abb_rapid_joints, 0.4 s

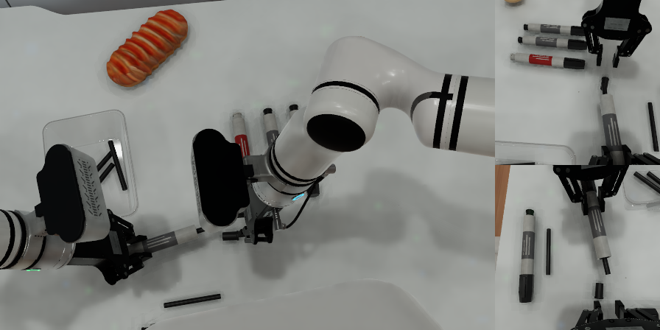R joints 65 102 36 71 -106 61 -29, 299 3 54, -2 26 -96, 100 5 0, 22. L joints -31 -74 147 90 -92 -35 52, 280 143 52, 10 -48 -87, -98 -21 0, 19. Camera 97 22 774, 36 -4 -93, -11 -99 0
T_ROB_R: MoveAbsJ [64.5,101.9,35.6,70.6,-106.4,61.5,-29.1], vmax, fine, tool0;
T_ROB_R: g_MoveTo 21.8;
T_ROB_L: MoveAbsJ [-30.6,-73.9,147.3,89.7,-92.4,-34.8,52.0], vmax, fine, tool0;
T_ROB_L: g_MoveTo 18.6;

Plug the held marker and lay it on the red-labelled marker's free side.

T_ROB_R: MoveAbsJ [62.0,100.1,34.8,74.5,-108.9,60.6,-24.7], vmax, fine, tool0;
T_ROB_R: g_MoveTo 22.5;
T_ROB_L: g_MoveTo 0.0;
